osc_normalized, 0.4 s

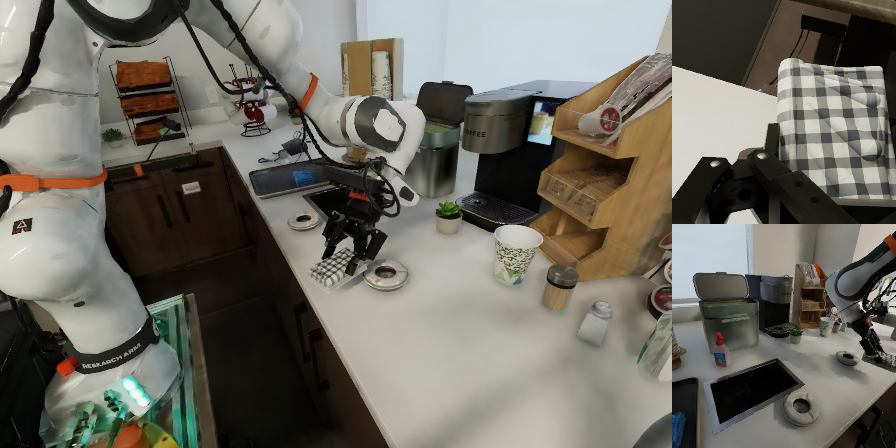R 405 -51 86, -65 -21 -73, -28 96 -2, 67. Camera 202 -547 484, 34 80 -49, 90 -43 -9

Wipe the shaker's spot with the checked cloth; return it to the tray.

[0.025, 0.357, 0.001, -0.002, -0.003, -0.243, 0.38]
